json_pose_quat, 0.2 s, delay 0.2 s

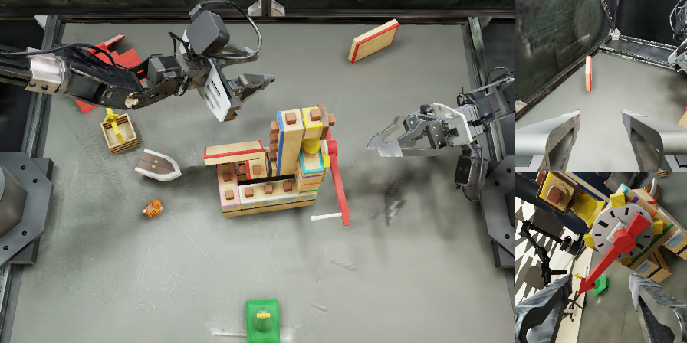R 60 -172 150, -38 91 -16, 54 8 -84, 53. L 195 11 162, 42 -84 -34, -89 -45 3, 41. Camera -267 12 839, 38 0 -92, 1 -100 0
{"right": {"position": [0.060, -0.172, 0.150], "rotation": [0.647, -0.676, -0.348, -0.053], "gripper": 0.053}, "left": {"position": [0.195, 0.011, 0.162], "rotation": [0.311, 0.703, -0.420, 0.482], "gripper": 0.041}}

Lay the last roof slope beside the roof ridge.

{"right": {"position": [0.063, -0.173, 0.152], "rotation": [0.633, -0.669, -0.383, -0.074], "gripper": 0.054}, "left": {"position": [0.218, 0.000, 0.147], "rotation": [0.302, 0.710, -0.407, 0.489], "gripper": 0.040}}
